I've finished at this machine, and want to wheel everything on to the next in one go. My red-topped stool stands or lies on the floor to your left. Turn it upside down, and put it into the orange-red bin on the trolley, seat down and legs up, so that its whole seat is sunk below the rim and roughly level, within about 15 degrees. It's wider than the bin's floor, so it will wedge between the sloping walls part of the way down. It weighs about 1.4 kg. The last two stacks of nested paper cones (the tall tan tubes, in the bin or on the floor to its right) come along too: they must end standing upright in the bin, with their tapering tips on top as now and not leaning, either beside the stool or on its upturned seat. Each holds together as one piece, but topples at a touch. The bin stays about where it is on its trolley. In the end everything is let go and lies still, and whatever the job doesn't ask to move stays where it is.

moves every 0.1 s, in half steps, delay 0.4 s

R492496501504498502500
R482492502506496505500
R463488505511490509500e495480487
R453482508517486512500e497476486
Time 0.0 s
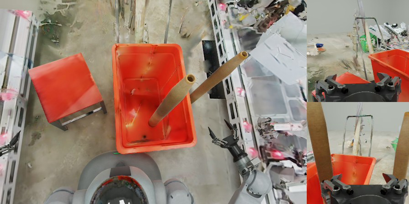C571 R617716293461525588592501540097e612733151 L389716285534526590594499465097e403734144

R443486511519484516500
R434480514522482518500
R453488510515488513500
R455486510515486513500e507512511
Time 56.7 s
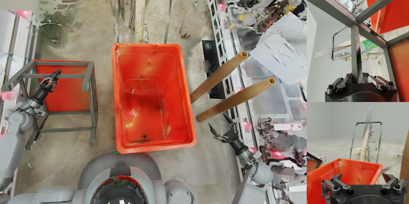C571 R617717299450518585586500551097e619723155 L422736362547494588498600508023e374743205

L509398513512502497490
L507408513510500499490
L510410519506500499490
L510388521508500497490
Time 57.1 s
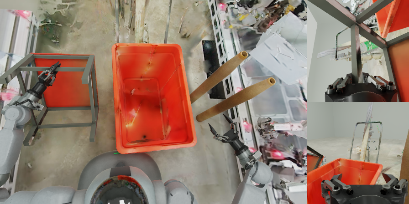C571 R617717299450518585586500551097e619723155 L423725366547494588498600507023e373741210

L505402513513500495490
L507410513511500495490e509506537
L508410519506500497490
L508386519508500497490
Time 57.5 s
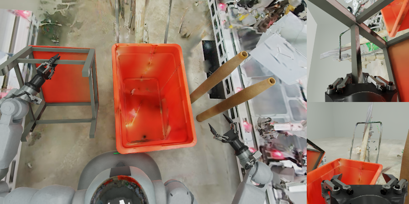C571 R617717299450518585586500551097e619723155 L425714371547495588497600507023e373740217

L503400510513500495490
L505410511511500495490
L508412517506500497490
L508386519508500497490
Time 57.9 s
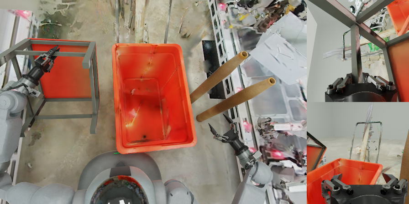C571 R617717299450518585586500551097e619723155 L427703375547496588497600506023e374740225

L503400508513500495490
L505410509511500495490
L508410517506500497490
L508386517508500497490
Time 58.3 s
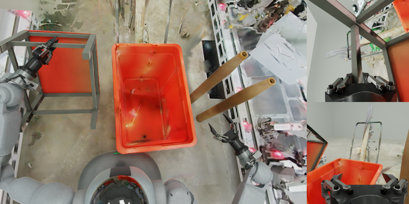C571 R617717299450518585586500551097e619723155 L429692379547496588497600506023e376739234

L501400506511500495490e518488548
L505412509511500495490e522490548
L514412517506502497490
L518388518511502495490
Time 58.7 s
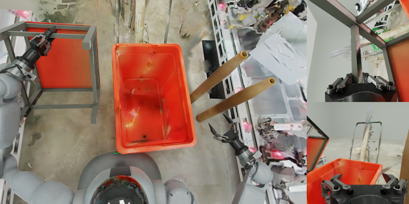C571 R617717299450518585586500551097e619723155 L430681384547496588497600506023e379736244

L510404505511500495490
L525430510508500497490
L544438520506500497490
L560424522509502495490
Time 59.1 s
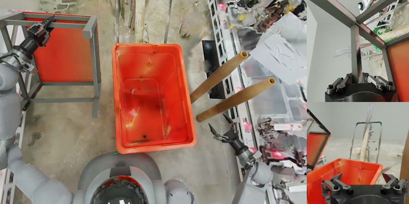C571 R617717299450518585586500551097e619723155 L432671389547496588497600506023e383733254

L538428506510502497490
L535446507508500497490
L549460515506500497490
L575458517508504497490
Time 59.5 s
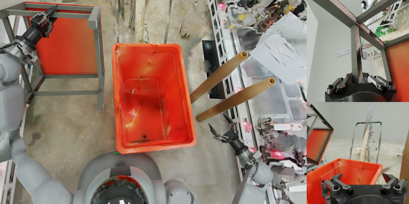C571 R617717299450518585586500551097e619723155 L439663394547496588498600506023e387729262

L552452505510502497490
R491502505502500498462 L540450506511500495490e531496529
R481504508505498494462 L551450511511500495490e539496534
R475506510507498493471 L573450513511502495490
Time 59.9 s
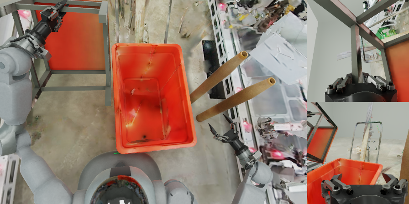C571 R617717299450518585586500551097e619723155 L448661399547497588497600505023e393727269

R483502506505498494490 L550452503510502497490
R475504508507498493500 L542452506510502497490
R466506515509498489500 L551450513509500495490
R454510516511496489500 L573450515511502495490
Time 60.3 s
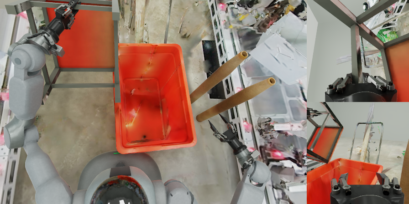C571 R615717300450517585586496552064e619724155 L459661403547496588497600505023e400727275

R471506509507496493500 L554450501511502495490
R467508511507496491500 L542452506511500495490
R458508518513496485500 L549450515510500497490
R442510521513494485500 L573450515510502497490
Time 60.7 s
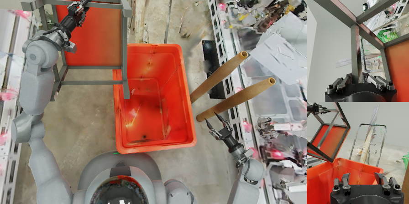C571 R610718303450516585584488552059e619726155 L469661408547497588497600505023e406726280

R461508512507496491500 L552450503509502495490
R461506512509496491500 L544450504511502495490
R456506520513496485500 L549450515511500495490
R442510521514494483500 L571450517511502495490
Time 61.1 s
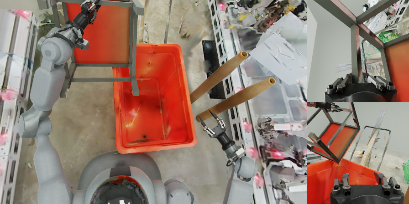C571 R602720306449514585582476553059e619727156 L480662412547497588497600506023e413724285

R461506512509494491500 L554448503509502495490
R461506512509494491500 L544448504508500497490
R456510520511496485500 L549448515510500497490
R446510519511494485500 L567450514511502495490
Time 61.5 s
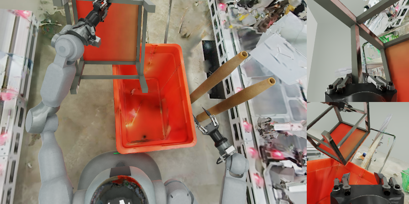C571 R594721310448512585577464552059e620729157 L491662417547496588497600506023e420722288

R459506512509496491500 L554452503511502495490
R469504511507496493500 L538450502508500497490
R471504511507496493500 L528448507510500497490e513466509
R471504509507496493500 L534446501511502495490e511464507
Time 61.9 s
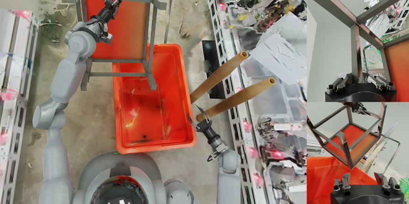C571 R586723313447511584572453551059e622729160 L501661421547496588497600506023e428718292

R475504508507498495500 L532448497511502495490
R481502506504498496500 L524450496508500497490
R484502504504498496500 L518450496509500495490
R487500505 L517446494511500495490
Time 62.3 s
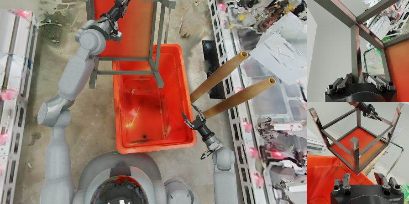C571 R580724316446510583568446550059e624729163 L509662424547496588497600506023e433715294

R488502503502498498500 L517448492510502497490e496470502
R490500503502498496500 L515448491510502497490e492466501
R492500503 L511446491510500497490
R492500503502500498500 L509446493511500495490
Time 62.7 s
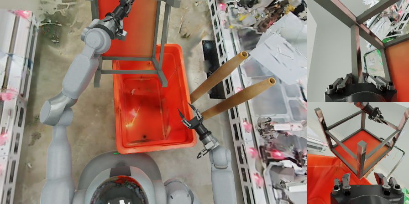C571 R577725317445508583566442549059e625729164 L513662426547497588497600505023e436713295

R492500503 L511448491511502495490
R494500501 L513448487511502495490
L507446487510502497490e494478499
L505448486510502497490e494478499
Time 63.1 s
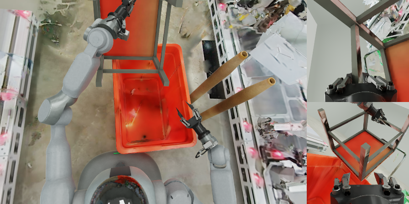C571 R575725318445508583564441549059e626729165 L515662427546497588497600505023e435710295

L503446488510500497490
L501446488511500495490
L505456488507502495490
L507474491
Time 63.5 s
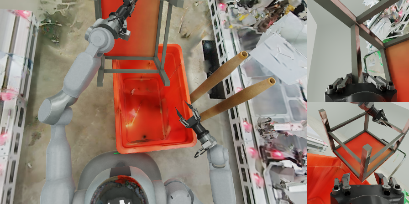C571 R575725318445508583564440548059e626729165 L517662427547497588497600505023e436709295

L502490496
hold
hold
hold
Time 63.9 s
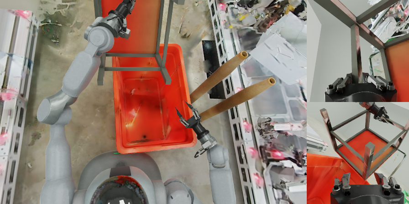C571 R575725318445508583564440548059e626729165 L517656426547492588499600509023e435707295

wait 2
R485504509505498494500
R470508517509496489500
R448514523513494485500
R437518530516492481500
R452514518509492489500
R452514518509492489500
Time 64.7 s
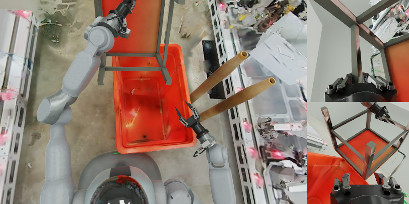C571 R573726319445508583562437547059e628729167 L517655426547492588499600510023e435707295

R447516529514494483500
R443518527512492483500
R443520527512492483500
R441522535516494481500
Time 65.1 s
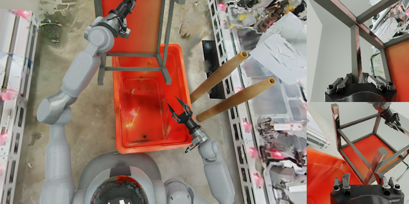C571 R564728324443506582553426542059e634727176 L517655426547492588499600510023e435707295

R445522529512494483500
R443522527510492483500
R441516535516492479500
R449518527512494483500
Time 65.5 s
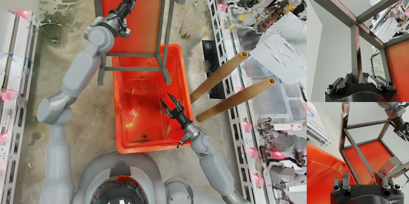C571 R553730330440504580542416535059e640721190 L517655426547492588499600510023e435707295

R447518527510494483500
R443512535514494479500
R456512524509494485500
R456506524507494485500
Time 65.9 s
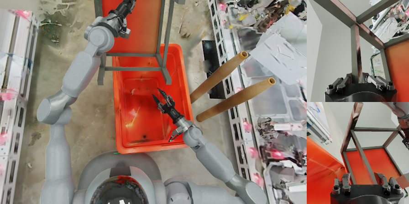C571 R542732337438502578530408526059e645710209 L517655426547492588499600510023e435707295

R450500536512494483500
R451494530511494485500
R455490532509496487500
R450480540511496487500
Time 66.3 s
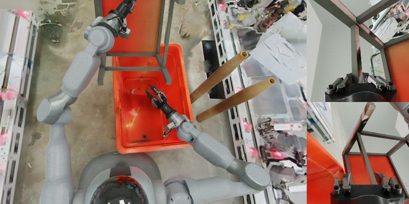C571 R533733342436503577519404519059e644698228 L517655426547492588499600510023e435707295

R446474543513494485500
R451482552509496489500
R458490560505498492500
R463494557505498494500
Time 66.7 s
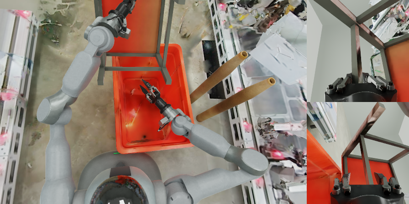C571 R523731349434503575508401512059e639690243 L517655426547492588499600510023e435707295

R476494538
R483500533
R487502535
R487502535
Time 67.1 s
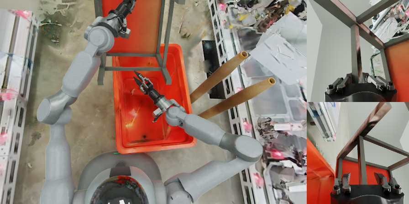C571 R514728359432504573501400506059e632684257 L517655426547492588499600510023e435707295

R489502529
R492502523
R492502517
R495502516
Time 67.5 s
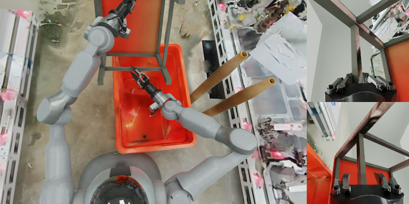C571 R510727365432504573500400505059e627683263 L517655426547492588499600510023e435707295

R497502514
R499502514
R497502514
R497502514
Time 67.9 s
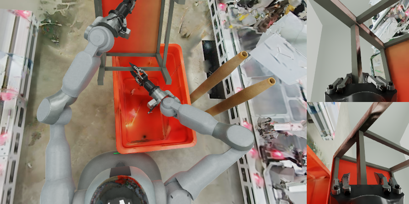C571 R508728369432504573500400505059e625682267 L517655426547492588499600510023e435707295

R497500510
R501500506500500500460
R502502502500500500460
R504502502500502500460
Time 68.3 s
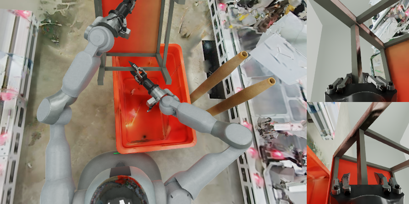C571 R507728371432504573500400505059e624682269 L517655426547492588499600510023e435707295

R504502502500502500472
R502500504500500500479
R502500504500500500479
R502500502500500500479
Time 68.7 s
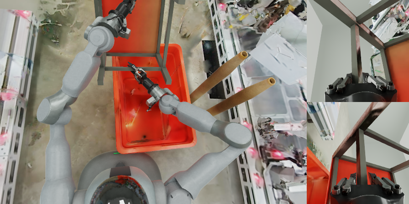C571 R507728372431504573500400505026e623682269 L517655426547492588499600510023e435707295

R502500502
hold
hold
hold
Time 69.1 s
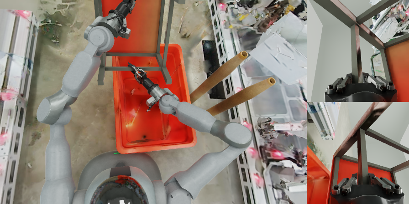C571 R507728372431504573500400505022e623682269 L517655426547492588499600510023e435707295

R507492493496500500490 L506506503496500500490
R512486483492500499490 L509508507494500501490
R519474468486500501490 L515512511488500501490
R524466458484500501490 L518518518484500499490
R529460448480500500490 L522532520480498498490
R532458441478500500490 L520542522476498498490e526464502
R525460450484498501490 L514538517480498498490e516466501
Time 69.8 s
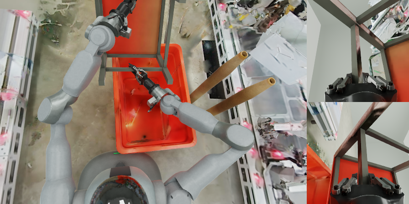C571 R508727370432508572499401510022e625681265 L518656426547495588499600507023e437706295

R525460448484498501490 L513546513482496502490
R529464442478498500490 L517562512478496500490
R523466450482498500490 L515556509482498500490
R523468452486498501490 L514558503482498500490
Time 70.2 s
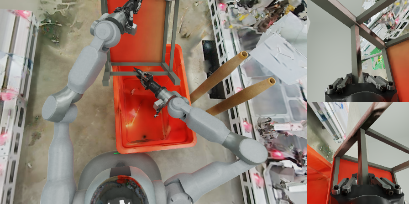C571 R515722361432521571497403526022e633680252 L524661429548506588501600493023e443700296

R525470446484498501490 L516568496480498500490
R523472450484500501490 L517566494482498500490e504498500
R521476450486500501490 L517570488482498500490e494504499
R523474446488498501490 L516570481484498501490
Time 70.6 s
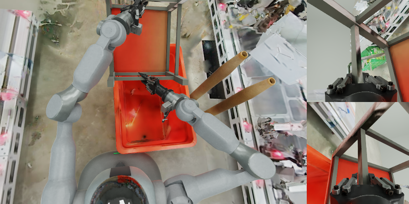C571 R521718351432532566496409541022e639682241 L528671430547516587502598480023e447698296

R521476452490498501490 L516562479486498501490
R519482450490498503490 L516570475484498501490
R521482444490498501490 L517572467484498501490
R519482450492498501490 L517564469486498501490e484514499
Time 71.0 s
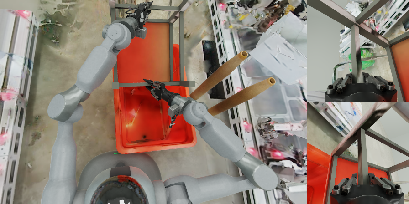C571 R527715341433542561495415553022e642687232 L533681427547526584503595469023e448699297

R517480449494498501490 L517562465488498501490e480512498
R521482446494500501490 L518558457490500503490
R519484450494500503490 L518552459492500501490
R517492451496498504490 L516562459490500501490
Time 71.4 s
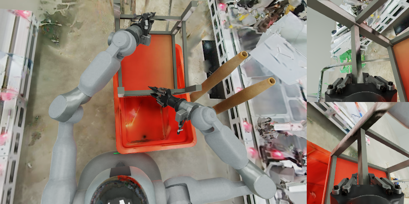C571 R532714331433549556494421561023e645695225 L538691420547533582504592460023e447703297

R519498448496498502490 L516566455490500501490
R516500455 L516562459490500503490
R511514467500500502490 L511572471492498503490
R508530475 L506584478494498501490
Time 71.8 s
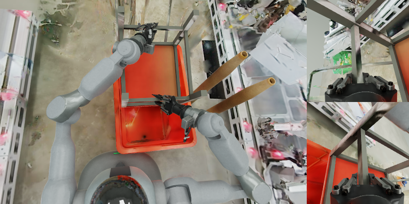C571 R537714321433553552494426567023e646704219 L543699412547538580504589455023e444705296

R506532480498500502490 L504586482492500501490
R501538492 L499586494492500501490e488530495
R500548502 L498584502e490532495
R498548502498500500490 L496584502494498503490
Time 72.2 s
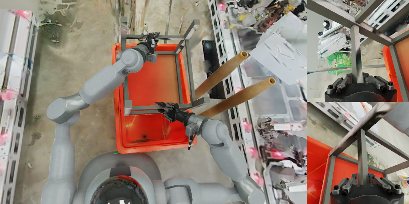C571 R540717313433554550494428569023e645714213 L546708405547541578505588452023e443710296

R498548502 L496588502494500503490
R497554506 L495588506
R496552502 L496588504
R496554500 L494592501494498501490
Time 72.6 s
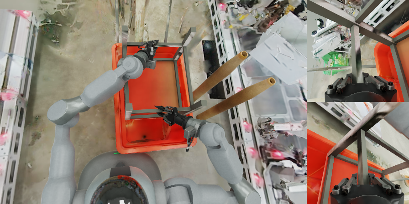C571 R541727311432555549494430571023e644720208 L547721403547542577505586450023e441717295

R496558502500500502490 L494592501
R494554499 L494590499
R494556499 L494588499
R496560500 L494584499
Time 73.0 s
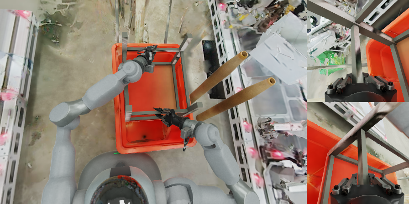C571 R542738312433556548493430571023e643722205 L547733404547543577505586449022e441723293

R494558497 L494588497
R494548497 L494578497
R496536500 L494564499
R496530500 L496556500
